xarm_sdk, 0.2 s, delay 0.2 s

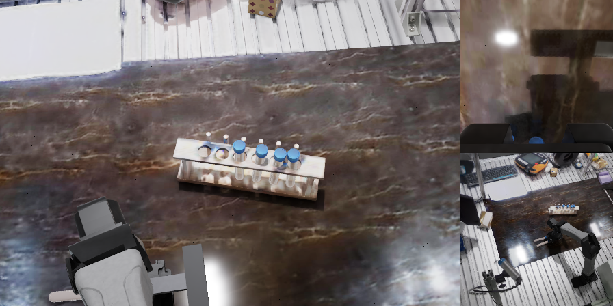R 348 154 23, 3 -3 -100, -100 -6 -3, 16. Camera 149 6 805, 50 -5 -86, -9 -100 0
arm.set_servo_cartesian([347.8, 154.4, 22.5, -178.2, -1.8, -86.9])
arm.set_gripper_position(178)

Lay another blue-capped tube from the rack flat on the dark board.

arm.set_servo_cartesian([338.5, 154.6, 15.6, -179.7, -0.9, -87.9])
arm.set_gripper_position(0)
